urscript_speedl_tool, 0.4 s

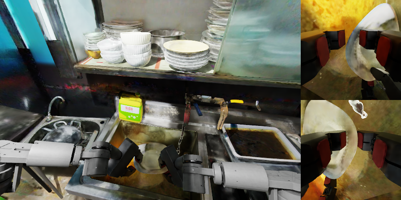R 83 853 463, -13 90 41, 42 42 -80, 30. L -94 848 491, 20 91 37, 61 -41 68, 36. Base. Head 0 35. Camera 876, 0 58 81, 100 0 0

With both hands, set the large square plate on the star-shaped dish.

speedl(in_tool([-0.006, -0.001, 0.011, 0.01, -0.01, -0.02]), a=5) # right
rq_move(176) # right
speedl(in_tool([-0.007, 0.003, 0.011, -0.01, -0.01, 0.00]), a=5) # left
rq_move(171) # left
set_base([0.000, 0.000, 0.000])
set_head([0.00, 0.00])
